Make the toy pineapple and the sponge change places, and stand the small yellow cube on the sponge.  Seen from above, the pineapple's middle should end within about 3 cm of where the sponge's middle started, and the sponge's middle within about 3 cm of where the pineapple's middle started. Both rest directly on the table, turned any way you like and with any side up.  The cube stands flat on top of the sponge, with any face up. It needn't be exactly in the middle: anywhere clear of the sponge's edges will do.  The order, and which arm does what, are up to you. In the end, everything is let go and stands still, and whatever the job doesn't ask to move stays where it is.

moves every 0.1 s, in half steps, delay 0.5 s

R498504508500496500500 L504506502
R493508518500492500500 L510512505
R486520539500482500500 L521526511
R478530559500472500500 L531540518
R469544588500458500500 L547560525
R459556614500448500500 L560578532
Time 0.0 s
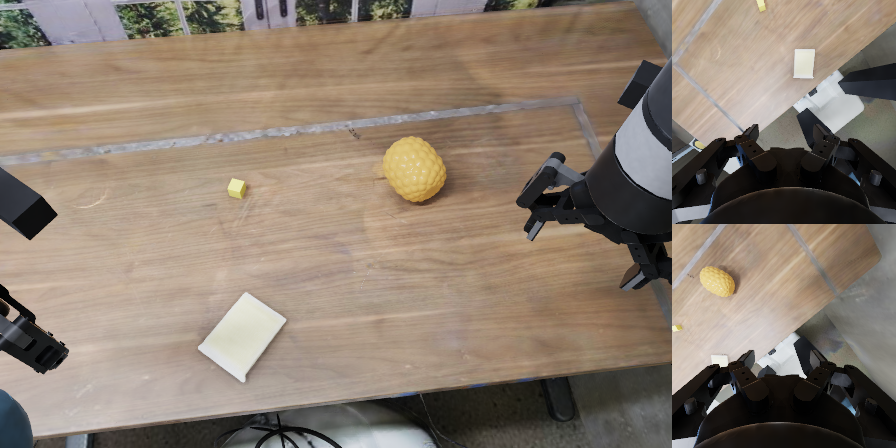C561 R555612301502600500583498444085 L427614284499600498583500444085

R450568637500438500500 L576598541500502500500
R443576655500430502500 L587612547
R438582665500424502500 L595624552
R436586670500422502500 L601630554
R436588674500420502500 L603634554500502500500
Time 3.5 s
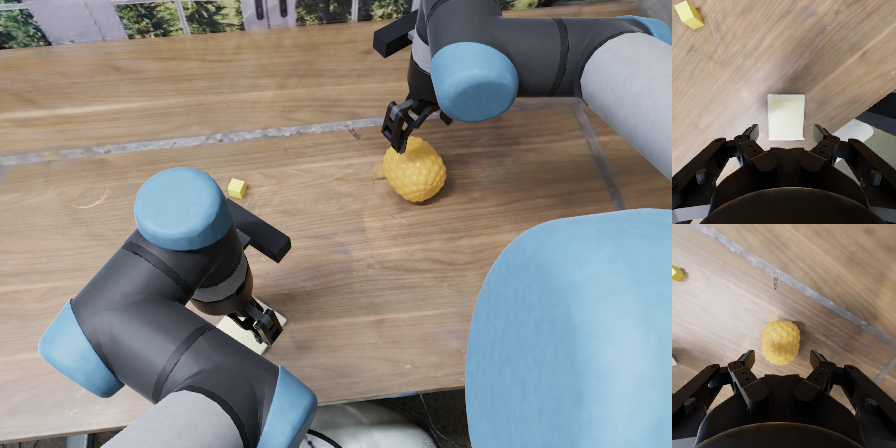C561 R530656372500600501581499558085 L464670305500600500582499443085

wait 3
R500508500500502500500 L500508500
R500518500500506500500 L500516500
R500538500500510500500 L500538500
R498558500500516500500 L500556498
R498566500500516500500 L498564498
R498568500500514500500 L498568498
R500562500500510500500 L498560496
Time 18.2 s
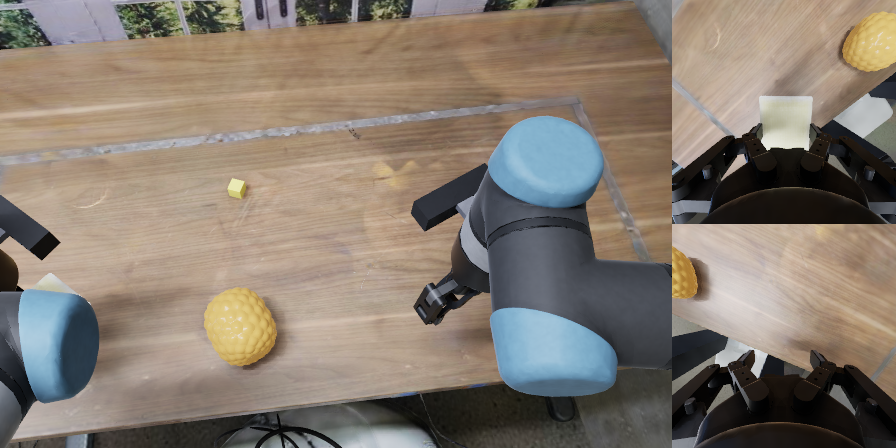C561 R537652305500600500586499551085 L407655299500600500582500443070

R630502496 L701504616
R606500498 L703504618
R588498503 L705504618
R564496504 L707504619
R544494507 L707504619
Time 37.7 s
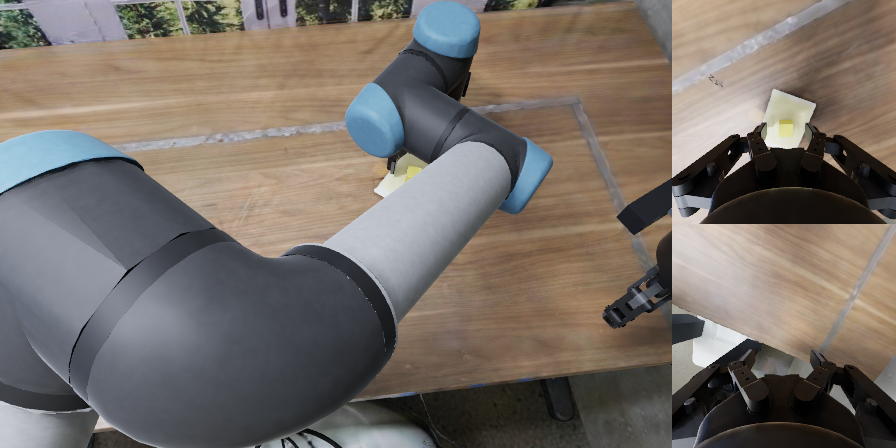C561 R590652304500600500586500551085 L530679370500600500596500472060

hold
L500490500
L500480500
L500454500
L500426500
L502392502
L502368502
L502364504
L502368504
L502384504
L502398502
L502424502
L502444502
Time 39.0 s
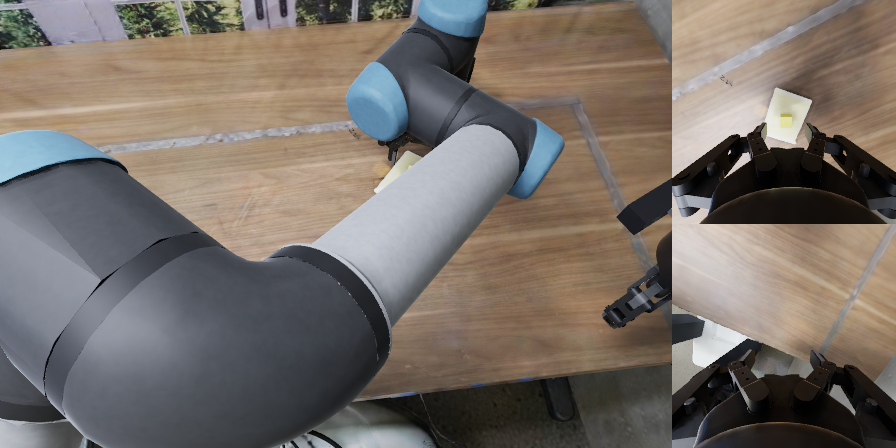C561 R590652304500600500586500551085 L529670370500600499596500472060

L502462502
L502472502
L502478502
L502480502
L502480502
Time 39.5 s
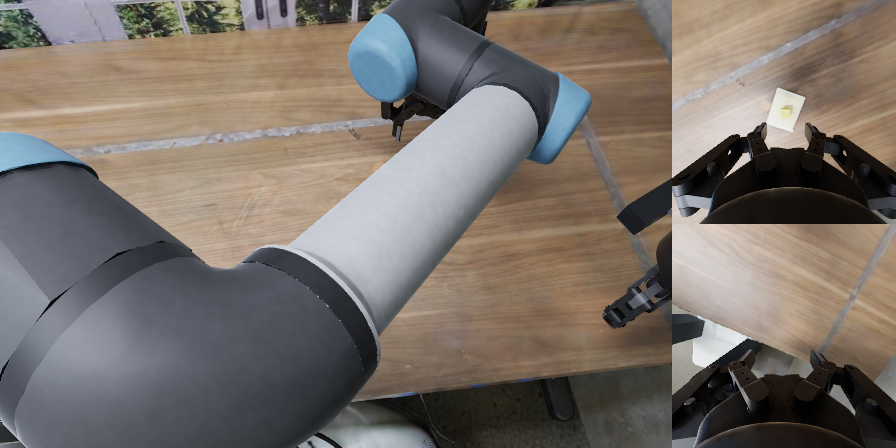C561 R590652304500600500586500551085 L529656370500600499596500472060

L502482502
L502486502
L500492502
hold
hold
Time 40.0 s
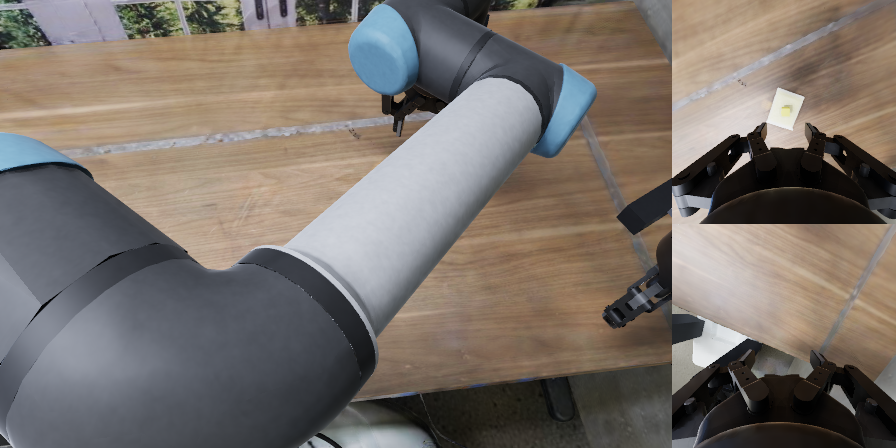C561 R590652304500600500586500551085 L529654370500600499596500472060

hold
L500504500
L500504500
L500504500
L500504500
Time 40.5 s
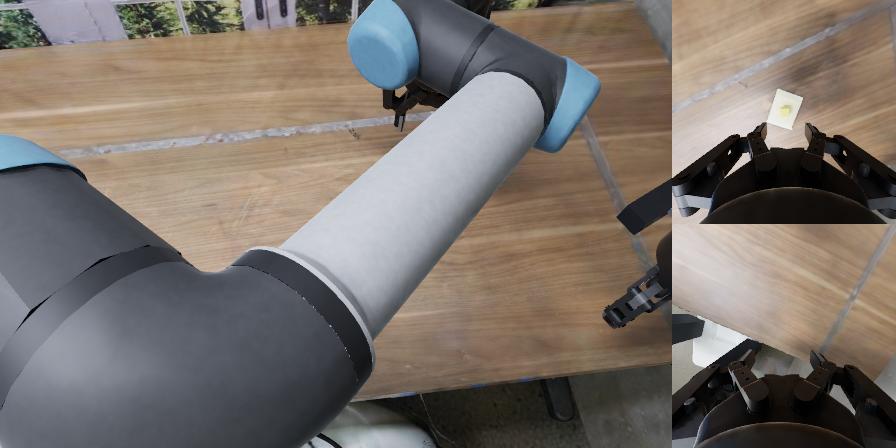C561 R590652304500600500586500551085 L530651370500600500596500472060

L500504500
L500504500
L500504500
L500504500
L500504500
